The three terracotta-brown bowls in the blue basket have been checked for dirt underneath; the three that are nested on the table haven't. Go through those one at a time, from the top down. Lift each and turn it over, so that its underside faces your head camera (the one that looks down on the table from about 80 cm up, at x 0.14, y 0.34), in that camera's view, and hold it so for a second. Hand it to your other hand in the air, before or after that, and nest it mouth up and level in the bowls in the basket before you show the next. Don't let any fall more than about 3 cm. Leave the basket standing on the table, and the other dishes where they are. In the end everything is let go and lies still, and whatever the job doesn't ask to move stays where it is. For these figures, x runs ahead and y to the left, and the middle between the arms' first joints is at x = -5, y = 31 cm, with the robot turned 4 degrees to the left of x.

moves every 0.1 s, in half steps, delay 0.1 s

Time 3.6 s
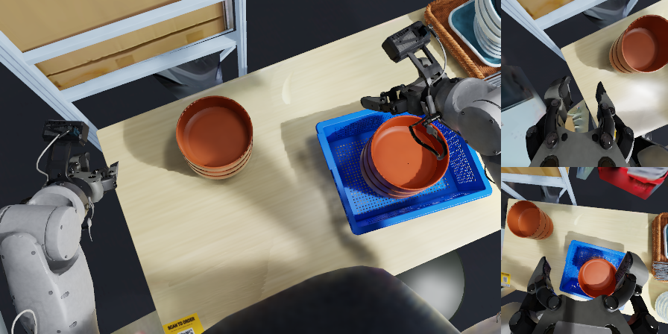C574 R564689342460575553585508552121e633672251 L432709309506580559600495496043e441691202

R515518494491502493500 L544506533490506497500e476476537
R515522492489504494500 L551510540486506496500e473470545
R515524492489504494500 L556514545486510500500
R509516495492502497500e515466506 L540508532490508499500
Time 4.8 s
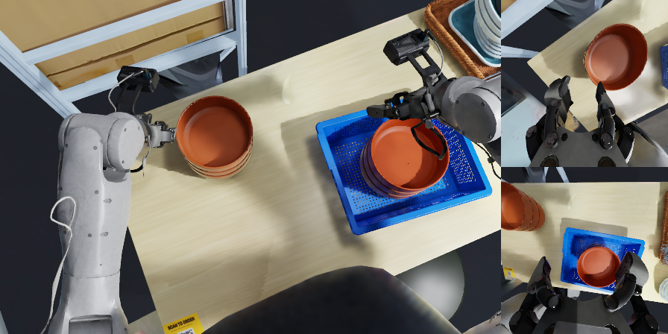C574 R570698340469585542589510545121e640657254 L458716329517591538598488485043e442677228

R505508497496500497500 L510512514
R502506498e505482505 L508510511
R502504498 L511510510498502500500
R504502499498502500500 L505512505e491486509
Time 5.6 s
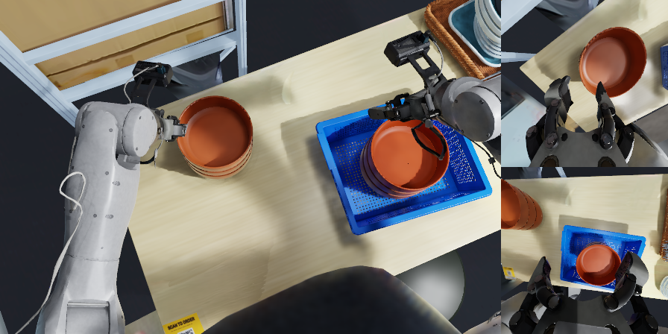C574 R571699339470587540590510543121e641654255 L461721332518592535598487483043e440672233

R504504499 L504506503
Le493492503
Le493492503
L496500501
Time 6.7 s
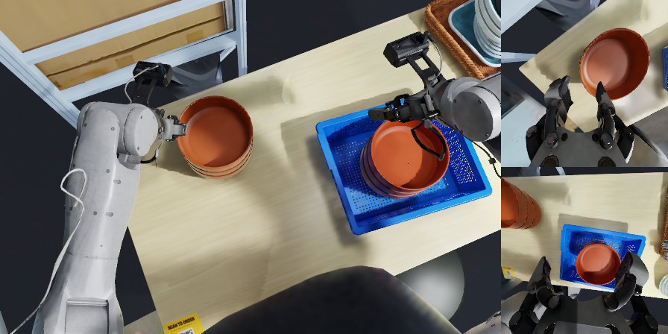C574 R571700339471587540590510543121e641651255 L461723333518592535598487484043e440671233

L499540518
L499532510
L501526506
L505524507
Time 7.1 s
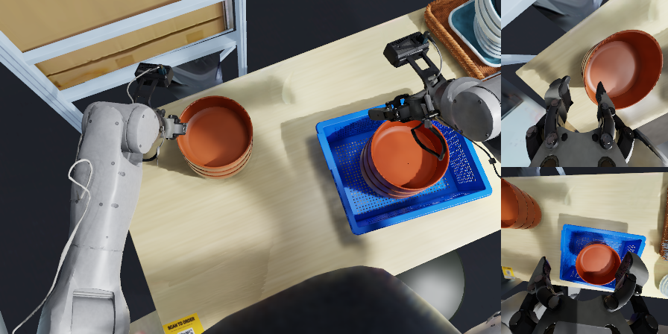C574 R571700339471587540590510543121e641651255 L460730336518592535598487484043e442669235

L506526503
L506520503
L504516503
L504510503
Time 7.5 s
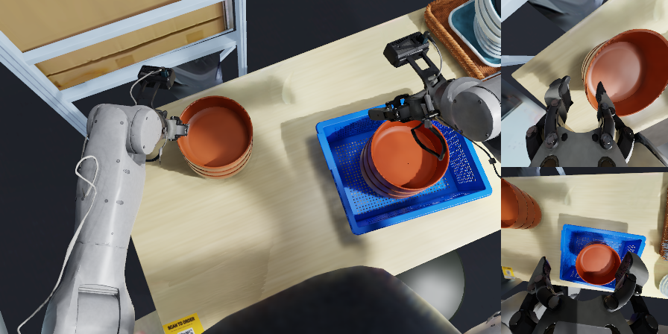C574 R571700339471587540590510543121e641651255 L461734337518592535598487484043e444669236

L504510503
L506512503
L506514501
L506510501
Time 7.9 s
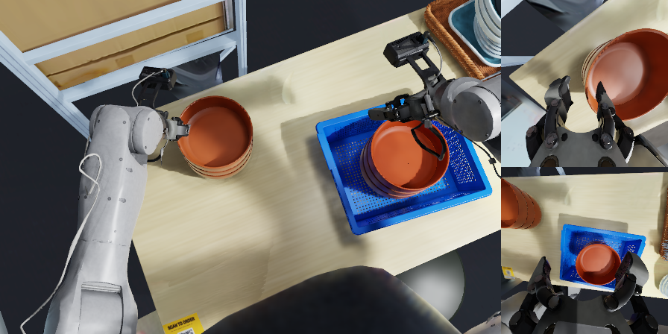C574 R571700339471587540590510543121e641651255 L461737338518592535598487484043e445669237

L504504501498500500460
L504500501498500500460
L504498501500502500469
L502500498500502500489
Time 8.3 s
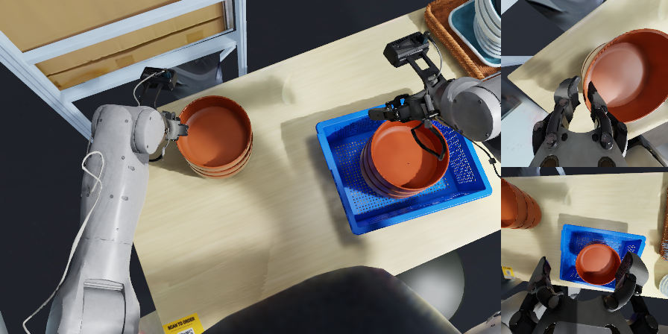C574 R571700339471587540590510543121e641651255 L461737338518592535598487484011e446668238

L502500498500502500492
L502500498500500500492
L502500500500500500492
hold
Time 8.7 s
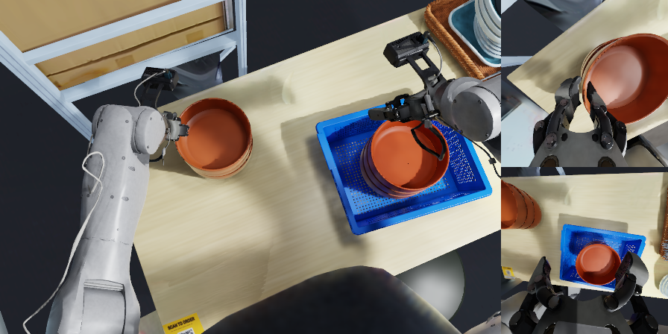C574 R571700339471587540590510543121e641651255 L462737338518592535598487484009e446668238

hold
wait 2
R498500500500500500460 L500482500
R496500499500500500460 L500466500
R492498499500500500460 L512444502
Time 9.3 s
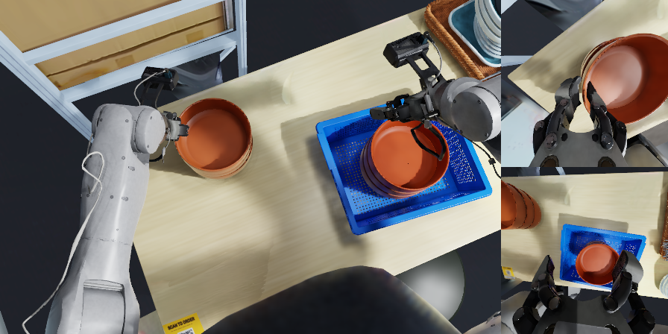C574 R571700339471587540590510543100e641651255 L462736337518592534598487484009e445668238

R490496499500500502460 L522432499
R492496499500498500464 L520450503
R492498499500500500478 L535470499506500499492
R490498499500500500492 L554482492
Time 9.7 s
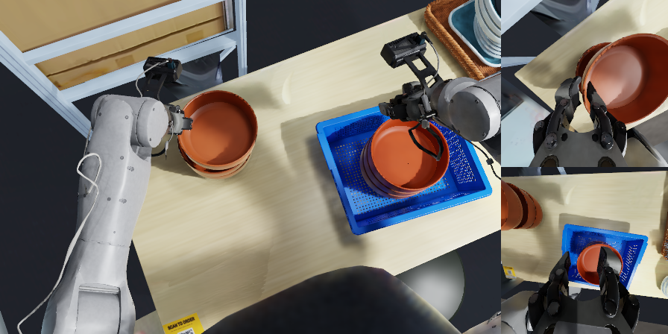C574 R570700338471587539590510543047e641651256 L465726337517592535598487484009e444669237

R488498498 L576480489504500499492
R492496499 L552488493
R490496499 L552488493504500501492
R488498498 L558486490504498501492e507506497
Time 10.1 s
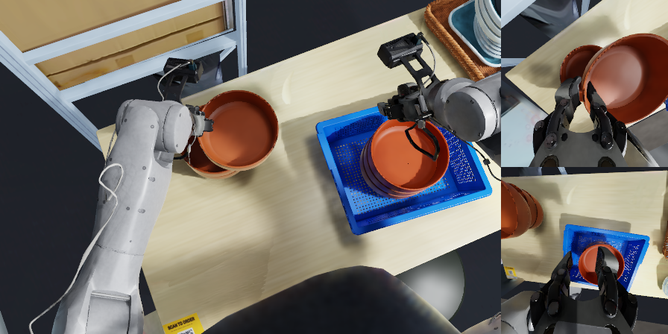C574 R569700338471588539590510543042e641650257 L476723336517591538598488485009e447671236

R486498498 L581482488506500499492e512504500
R490496499 L553486494
R492496499 L553486494
R490498499 L562486493504498501492
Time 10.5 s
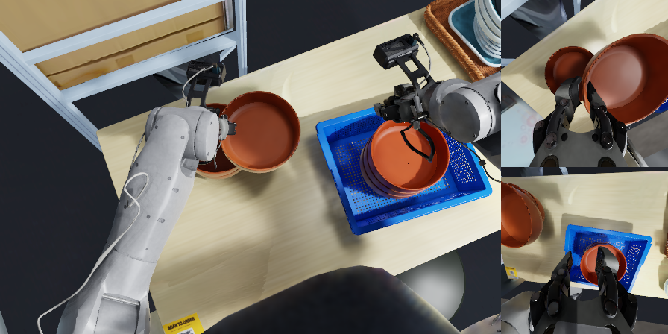C574 R567700338471587539590511543042e640650258 L487720334516590540598488486009e449672236

R488498496 L578482489
R490498497 L556488492504502501492
R492498499 L552486493504500501492
R492498499 L554488492e511494508
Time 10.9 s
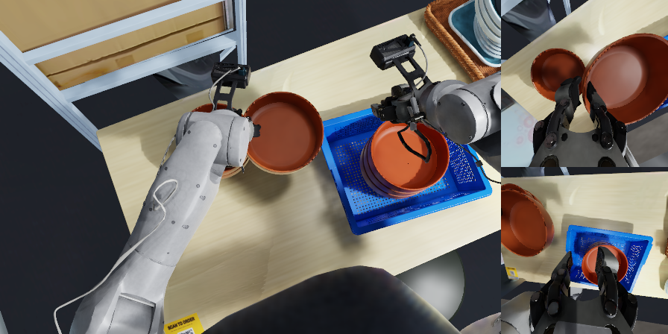C574 R565700337471587539590510543042e640650258 L499718333515589543599490486009e453673236

R492498499 L562486491504500499492e511490510
R494498499 L545486497
R494500497 L537488497
R496500497 L531488496504500501492
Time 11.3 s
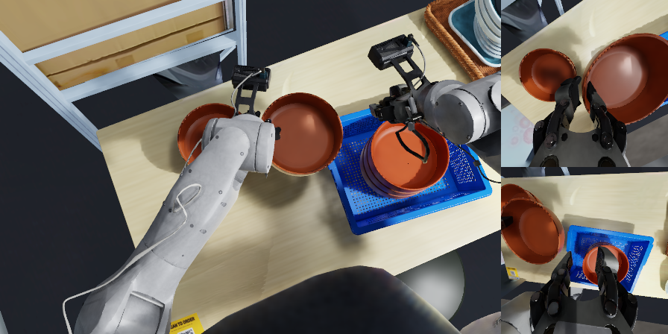C574 R565700337471587539590510543042e640651259 L509716331515588544599490487009e456672238

R496500497 L523492497
R496500499 L521494497e495488507
R496498499 L516494498e492486511
L508494501
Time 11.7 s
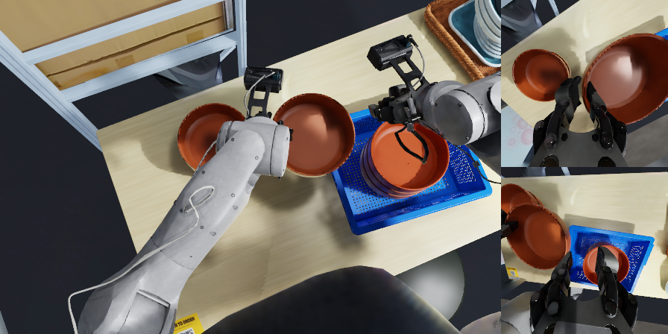C574 R564700337471587539590510543042e640651259 L514715330515588545599490487009e457671239

L508496501
L512496500
R498500500 L514494500
L506496501e491492505
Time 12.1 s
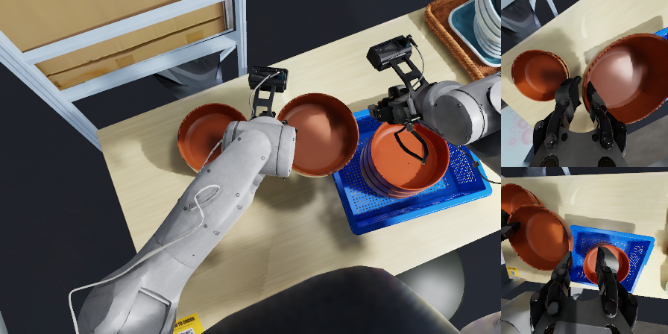C574 R564700337471587539590510543042e640651259 L515714330515588545599490487009e458669240

L502498500e489492504
L496498501
hold
hold
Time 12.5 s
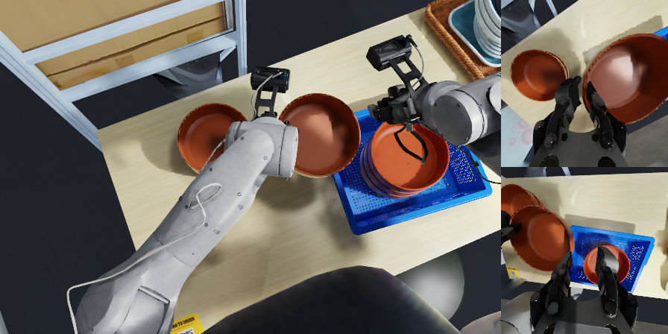C574 R564700337471587539590510543042e639651259 L516714330515588545599491487009e457668240

hold
R488504496
R477510491
R458520484
R450524483498498500500
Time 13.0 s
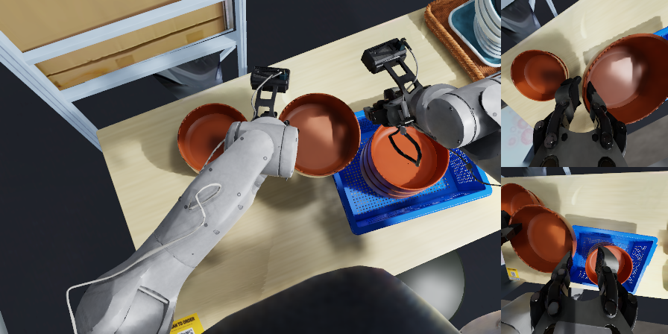C574 R561701336472587539590510543042e638653260 L516714330515588546599490487009e457668240

R460518486
R476520498
R487528504
R489532504
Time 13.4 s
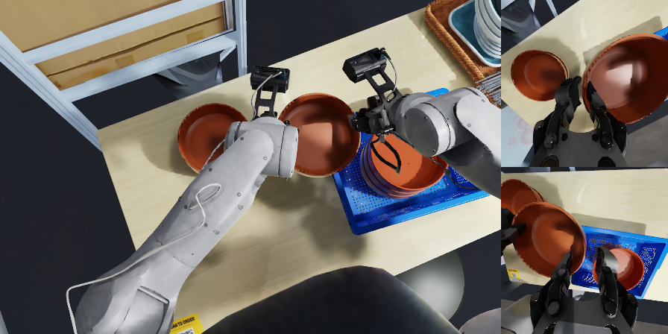C574 R555706334472588539589510544042e635659262 L516714330515588546599490487009e457668240

R491524505e493504507
R493518505e495500507
R499516504
R499514504
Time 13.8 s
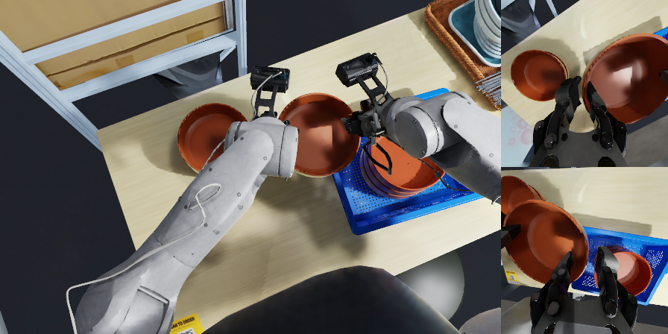C574 R553711335471588538589510544042e633661263 L516714330515588546599490487009e457668240

R497514504
R497514504
R499512504
R499508504
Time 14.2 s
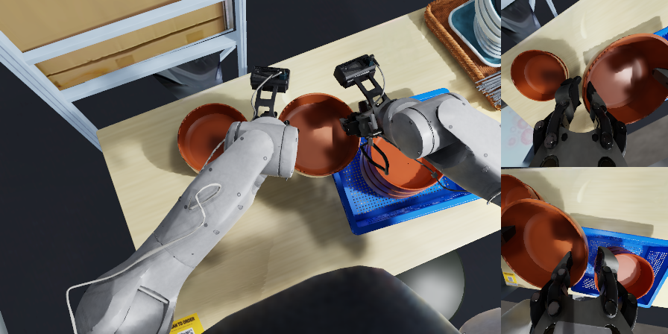C574 R553713335471588538589510544042e633662263 L516714330515588546599490487009e457668240

R500504502500502500460
R500502500498502500460
R500500500500500500471
R498500500500498500490
